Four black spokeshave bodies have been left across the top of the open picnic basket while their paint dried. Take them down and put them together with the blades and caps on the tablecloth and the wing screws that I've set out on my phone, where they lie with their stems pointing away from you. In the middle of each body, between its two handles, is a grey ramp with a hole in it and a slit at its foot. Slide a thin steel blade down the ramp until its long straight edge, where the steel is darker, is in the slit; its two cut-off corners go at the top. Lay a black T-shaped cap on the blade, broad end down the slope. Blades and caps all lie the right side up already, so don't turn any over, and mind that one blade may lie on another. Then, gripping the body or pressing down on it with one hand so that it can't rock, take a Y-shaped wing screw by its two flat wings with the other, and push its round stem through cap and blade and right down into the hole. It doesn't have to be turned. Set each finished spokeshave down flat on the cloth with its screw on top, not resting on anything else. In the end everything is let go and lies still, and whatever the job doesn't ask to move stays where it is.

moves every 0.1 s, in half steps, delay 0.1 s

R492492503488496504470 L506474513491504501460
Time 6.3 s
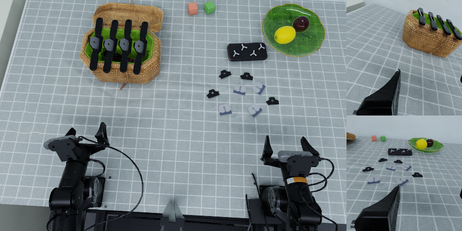C573 R584684290509536593599490494100 L433685300503541591596473509100

R484484507476492508470 L512448524481510504460
R483480506476492508484 L513440528483510504470
R483480511474492507500 L518440541485512505489
R482484514469492507500 L522450549480512507500
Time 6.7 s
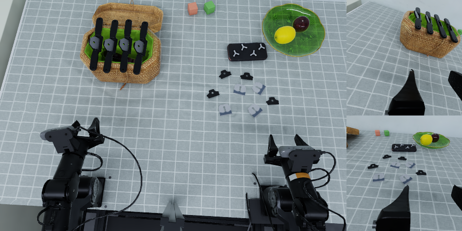C573 R582681291505546589600492499071 L434678303506548588597475507058

R481486516469494507500 L524454554480510507500
R477486521471494508500 L528458560484510509500
R475490525469494507500 L533464564486508509500
R477492527470494506500 L534468567486506508500
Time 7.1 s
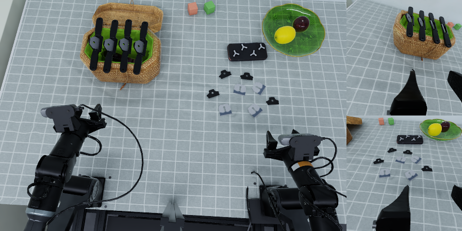C573 R579678294498560580600496505071 L438670312510557582598480502056

R477494532469494503500 L537474570488506508500
R476498534470494501500 L543484570487508510500
R476500534470494501500 L545490567487508510500
R471504536470494501500 L549496566490508509500
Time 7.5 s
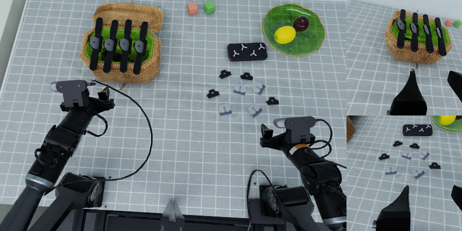C573 R575677299494573568600500509071 L444665324510562577599485499056

R468510539468494500500 L553500568492508510500
R466514538468494500500 L553504563492506510500
R463520539468496500500 L555508562494506510500
R461526539468496500500 L559516559492506510500
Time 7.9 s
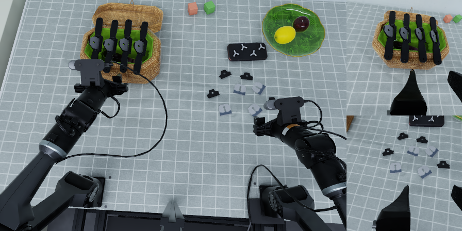C573 R570678306492584554599501513071 L453666335510567573599490496056

R461530539468496498500 L559514557495506509500
R457540539465496497500 L552516548495506507500
R452548539463496496500 L545516539497506507500
R457544533469498497500 L536514529498504506500
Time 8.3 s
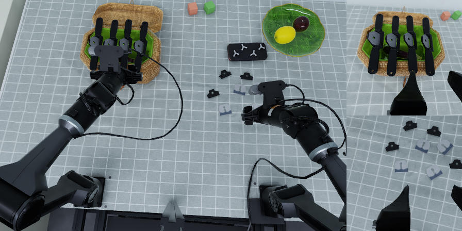C573 R563684313493593537599502516071 L462668344510570571600494492056

R457550528470498495500 L530512522498504506500
R454556525468498494500 L527510519
R455558523469496492500 L523510518
R471540514478498496500 L515508510
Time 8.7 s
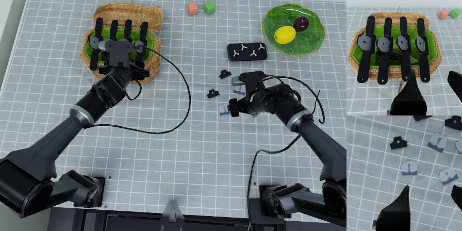C573 R556693319495598520598501518071 L467670348510571570599496490056

R477534508482500495500 L510506506
R479534505484500496500 L509504505
R477536504484500496500 L509502505
R482532502486500497500 L507504505499502504500
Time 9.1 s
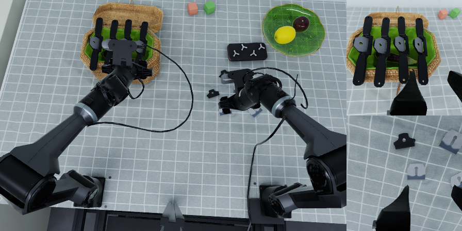C573 R551699321498599511598500519071 L468671349510571570599496490056

R485526501488500498500 L507504505
R487520499489500496500 L506504502
R489518500491500496500 L506504502
R490516498491500496500 L506504502
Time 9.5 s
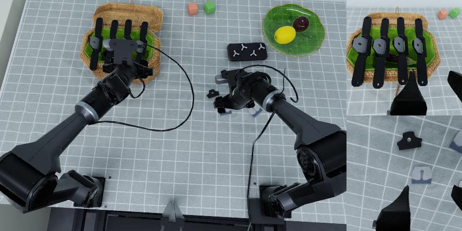C573 R549703322499600506598500520071 L469671349510571570599496490056

R492518499491500496500 L506504502
R492516499490500498500 L504502501
R496512499492500499500
R497506497
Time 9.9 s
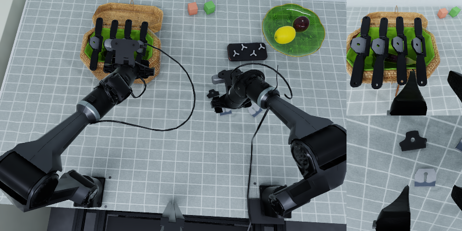C573 R547705322500600503598499521071 L469671349509571569599497490056

R499504497
R500504496
R500504496
R500502496
hold
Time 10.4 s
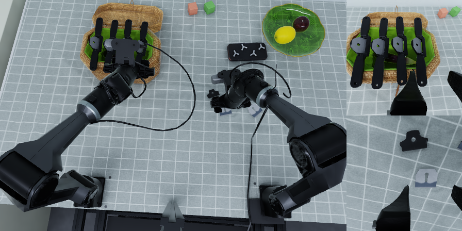C573 R547705322500600501598499520071 L469671349509571569599498489056

hold
hold
hold
hold
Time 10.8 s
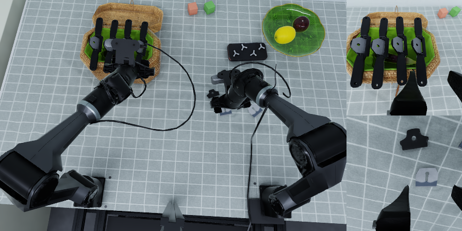C573 R547706322500600500598499520071 L469671349509571569599498489056

R500518506501500498483 L498524506500500500486
R502534511501498498483 L496546509500500500486
R501542513503498499492 L496564511498502499493
R500542517 L496568511
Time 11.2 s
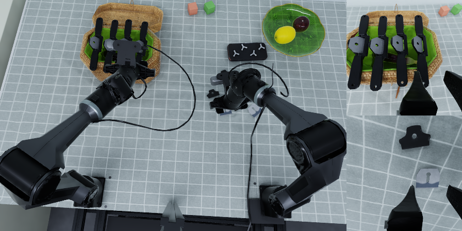C573 R547709322501600498598499520055 L469675350509572569599499489043

R501538513 L496560509
R502536507 L499550508
R503524503 L500532504
R504514501 L502516501
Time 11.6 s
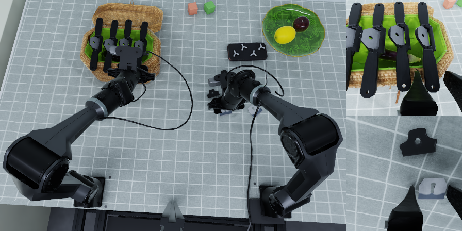C573 R546714324501600499598499521054 L469684352509572569599500488043

R504510501 L501506498
R504510501 L499506497
R504510501 L499506497
R504510501 L499506497
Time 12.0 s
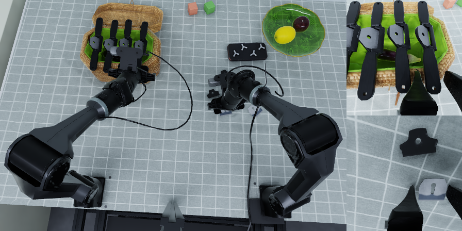C573 R546714324501600500598499521054 L469685352509572569599499488043

R504510501 L499504497
R504510501
R504510501500500500483 L500502500498500499460
R504508501500500500483 L500500500498500499460
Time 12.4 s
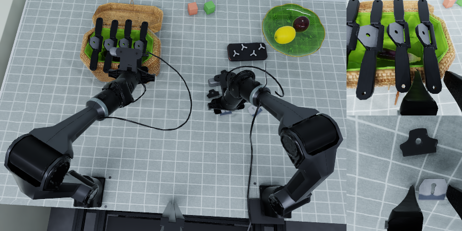C573 R546714324501600500598499522050 L469686352510572569599498488035

R505510498500500500492 L500500500498500499474
R507510498498500499494 L500500500500500500478
R507508498498500499494 L500500500500500500478
R505508498499500497494 L500500500500500500478
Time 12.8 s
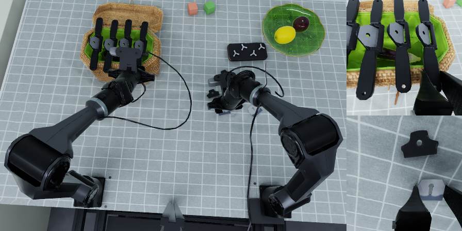C573 R546714324500600501598500522044 L469686352510572569599498488024

R507508498499500497504
R505508498
R503494497498502499500 L500482500
R503482497500504500500 L501466498
R490470498 L501454498502498501490
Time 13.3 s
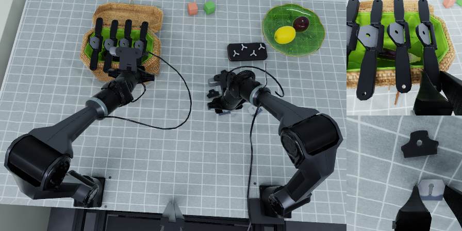C573 R546714324500600501598500522044 L469685352510573568599498488024

R476460501498502499500 L500446500
R471456504 L503450503507500498490
R472458506 L507454505509502499490
R475464503501496498500 L509460505510502497490
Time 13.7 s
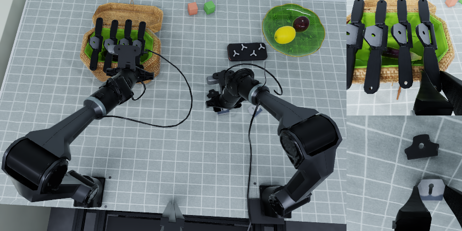C573 R544712325500600500598500520044 L468683351508574566599499490024

R477468504 L506462507508502497490
R480470503 L506462507508502497490
R481470504 L506460507510502497490
R486472503 L503462508510502497490
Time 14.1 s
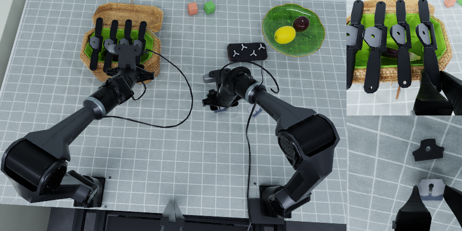C573 R541710325500600500598500521044 L468682351508574566599499489024

R489476502 L505464508510502497490
R493478502 L505466508509502499490
R494480500 L505466508508502497490
R496480500 L505466508508502497490
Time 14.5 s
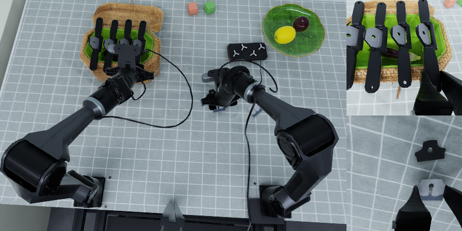C573 R540709325501600500598499521044 L468681351508574567599499489024

R495480502 L504472506507502498490
R495482502 L503484503
R497486501 L501492503
R497490501 L500498500
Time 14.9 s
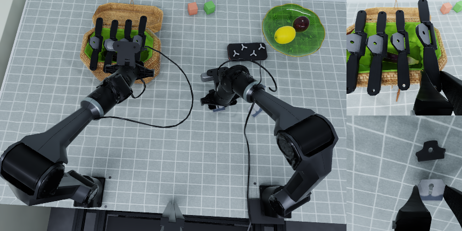C573 R539708325501600500598499522044 L468678352509572569599498488024

R499492502 L500498500
R499496502
hold
hold
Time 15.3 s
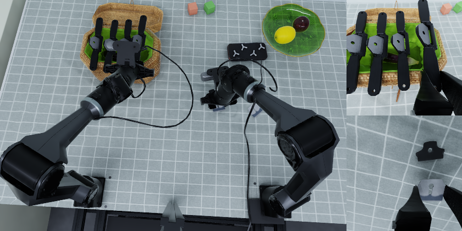C573 R539707325501600500598499522044 L468677352509572569599498488024

hold
L507504483495512502490
R500500500501500503500 L512508468490522505490
L515512455488532504490
L515518450486534503490
R501502496 L516520448489536500490
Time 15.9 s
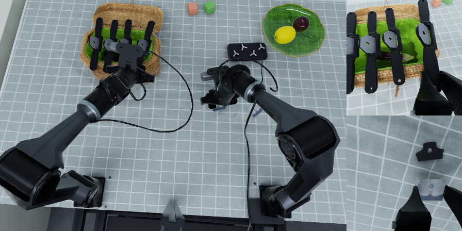C573 R539706326501600501598499522044 L471677347516575564597500475024

R501504496 L519516452493536497490
R500504496 L521514452497536497490
L524512456500536496490
L524514454506536496490
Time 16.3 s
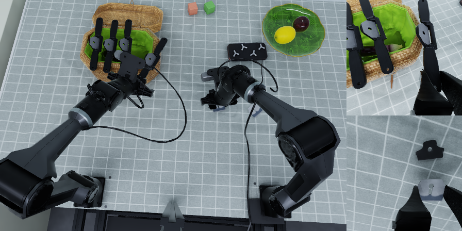C573 R540706325501600500598499522044 L473680337528579554589500455024

L525518452510536495490
R483490504513492505500 L523534451516534502490
R468480505524486509500 L523548453521534508490
R470480506522488509500 L516536470517520507490
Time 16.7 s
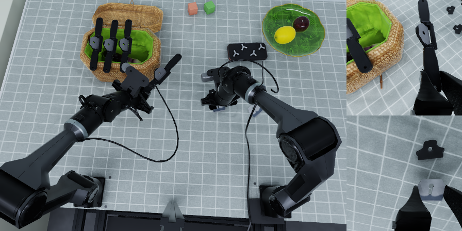C573 R539706325500600503597500524044 L477685328539577550576503436024

R464482505524484509500 L512546481517512507490
R459484506526482510500 L509558488518506505490
R467488507522484509500 L507552494516504504490
R458488507527480508500 L503562497507502498490
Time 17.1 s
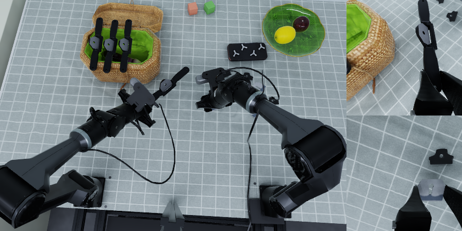C573 R532703325492598516595503531044 L479693323541575552568513428024

R450488508531476510500 L502568501503500493490
R437490508535472514500 L503580497492498482490
R430492509537470514500 L507584492483498472490
R427494510537470516500 L507570492482498474490
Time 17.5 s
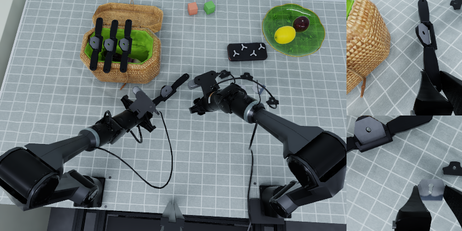C573 R524702325482594529590503543044 L479704323543574552567513427024

R423494511537470516500 L508552495486498482490
R423500511535472516500 L505536498492498488490
R428506509531474514500 L501528496495498492490
R444514506524480511500 L499520497496496494490
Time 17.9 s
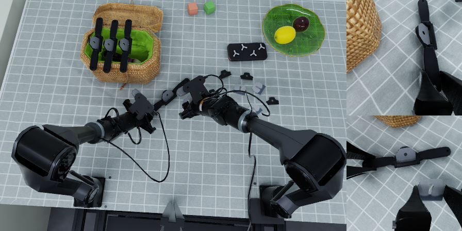C573 R512701326468584543582502557044 L480712322549573548568503426024

R458522503517484507500 L497516497498496495490
R466524504513486505500 L497514497
R469524503511488504500 L497512497497496497490
R473522503509490504500 L495512496497496497490
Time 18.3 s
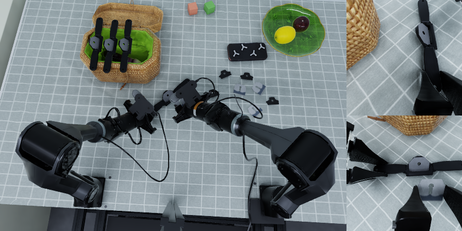C573 R506704327460578548577500564044 L481713322550573547568501426024

R478520500507492503500 L494512498497496497490
R480518501506492502500 L494512498497496497490
R481518499506492502500 L495512496
R481518499505494504500 L493510495
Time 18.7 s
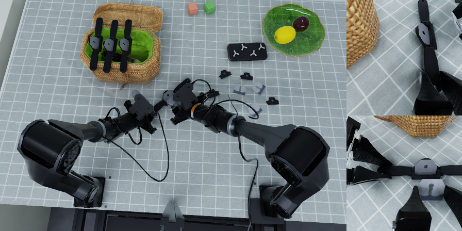C573 R503706327457576549574499568044 L481713323551572548568500427024

R483518500505494504500 L493510495
R489514500 L495508496
R492510499 L495508496
R494506500 L495508496
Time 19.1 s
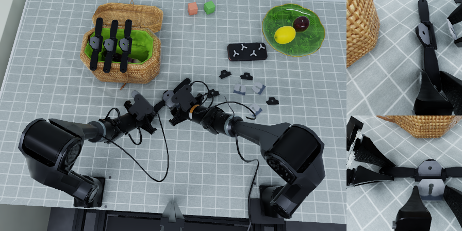C573 R501708327454574549573499569044 L481713323551571548568500427024

R494506500 L495508496
R496506499 L495508496
R496508499 L495508496
R496506500 L495506496
R497504501 L495506496
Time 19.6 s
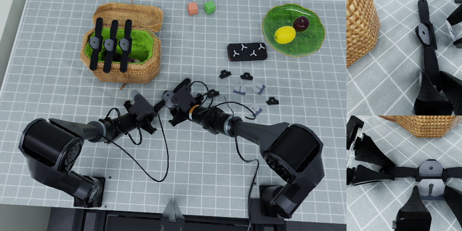C573 R501709327454574549572498569044 L481714323551571548568500427024

R498500499 L495506496
L495506496
L495506496
L497506497
L496504499
L496504499
L497504497
L496504499
hold
R488490519500502500500
R478480539503504499500
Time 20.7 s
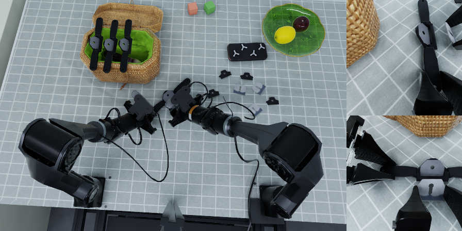C573 R500709327454574549572498570044 L481714323551571548568500427024

R483484534
R486490531
R488496530
R488496530500504496500
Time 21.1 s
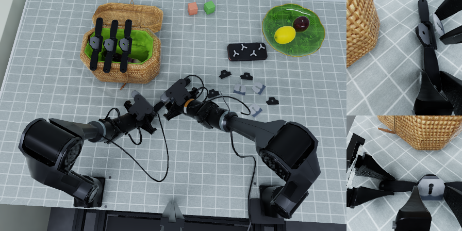C573 R496705333453572551572497569044 L481714323551571548568500427024

R493498523
R496502520
R498506521
R498506521
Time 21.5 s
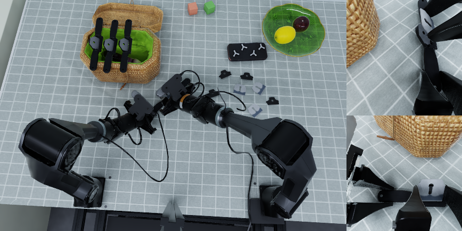C573 R493704336453572552572497569044 L481714323552571548568500427024

R499506519
R501512515
R501516513
R505520510
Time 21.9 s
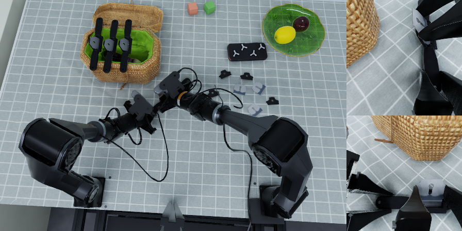C573 R491705338454572552573497569044 L481714323551571548568500427024

R505514508
R506508507
R505502508
R505500508
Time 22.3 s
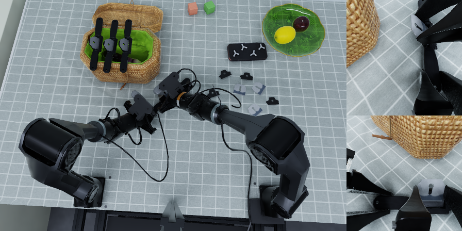C573 R491707338455573551573497569044 L481714323551571548568500427024

R505500508
R505500508
R504502506
R504502501
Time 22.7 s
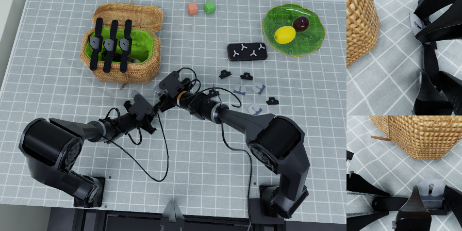C573 R492707339455573552573497568044 L481714323551571548568500427024

R503502499
hold
hold
hold
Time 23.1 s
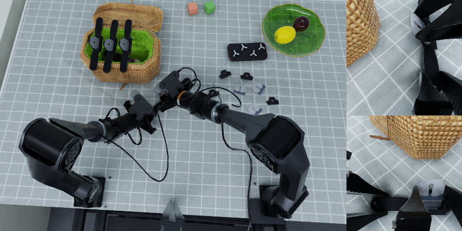C573 R492707339455573552573496568044 L481714323551571548568500427024

hold
R500500500
R502502501
R502502501499500497500
R502502501
hold
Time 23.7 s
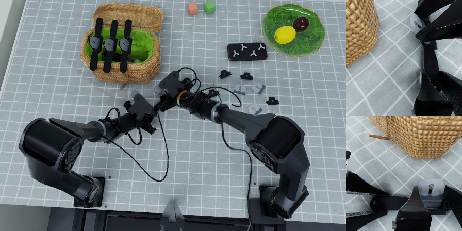C573 R492707340456573552573496568044 L481714323551571548568500427024

hold
R503506497
R504510495
R507514492
R510518491
R511518489
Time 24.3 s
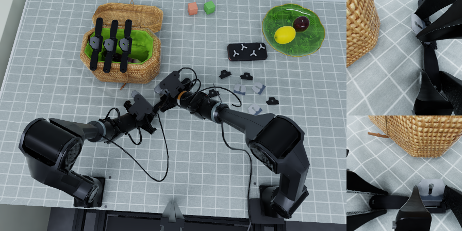C573 R493708339456574551573496568044 L481714323551571548568500427024

R509516488
R510516491
R507510494
R503504497
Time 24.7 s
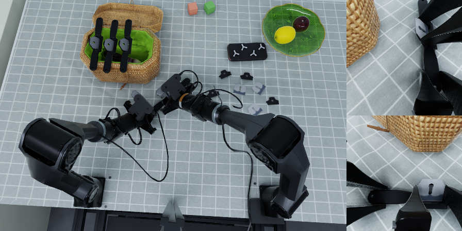C573 R494710338456574551572496569044 L481714323551571548568500427024

R503504499
R503504497
R503504499
R503504499
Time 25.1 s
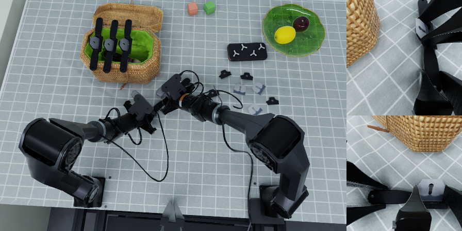C573 R494710338456574551572496569044 L481714323551571548568500427024

R501504498
R501504498
R501502498
hold
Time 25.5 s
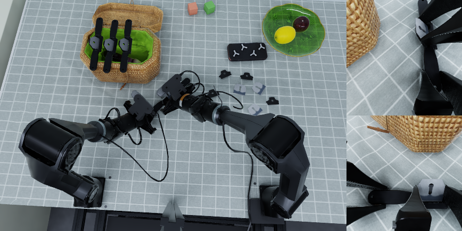C573 R494710338456574551573496569044 L481714323551571548568500427024

R501504498
hold
hold
hold
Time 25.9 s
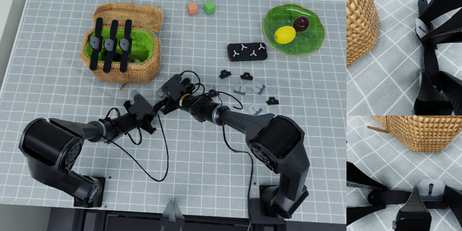C573 R494710338456573551573496568044 L481714323551571548568500427024

hold
R501502498498500499514
R501502498498500499508
hold
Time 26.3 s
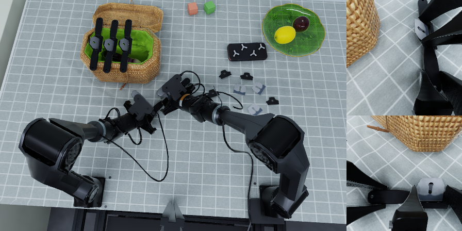C573 R494710338456574551573496568051 L481714323551571548568500427024

hold
hold
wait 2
R512476485
R522456472501498503500
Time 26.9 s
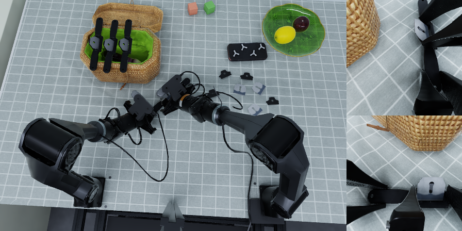C573 R494710337456574551573496569052 L481714323551571548568500427024

R547454479493508495516
R562462494485516490516
R576476504479522483509
R579484507476524480500
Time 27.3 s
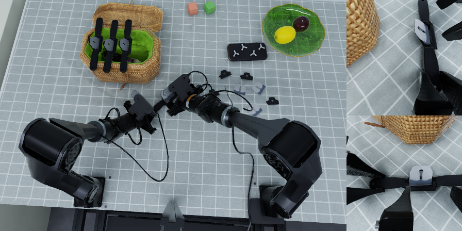C573 R503706334462580547576498564067 L481714323551571548568500427024

R573484511475524482500
R571484510474522484500
R569486510473522485500
R565486508471524487500
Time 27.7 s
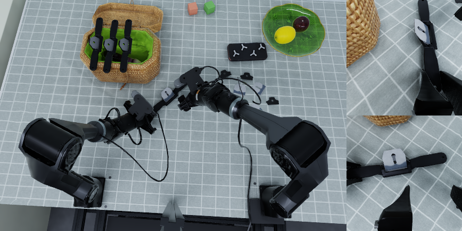C573 R516706335479590537585497553068 L481714323551571548568500427024

R562488507470524488500
R560494506470522488500
R540500503479516492500
R534504500479514494500
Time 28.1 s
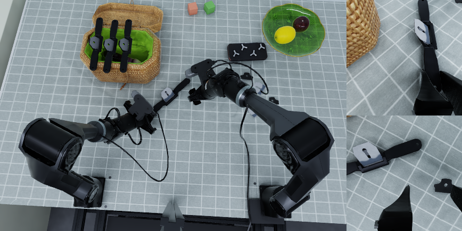C573 R527704336491597524591498542068 L481714323551571548568500427024

R529506503481514495500
R531506503481514495500
R520502504486510497500
R514504503488508498500
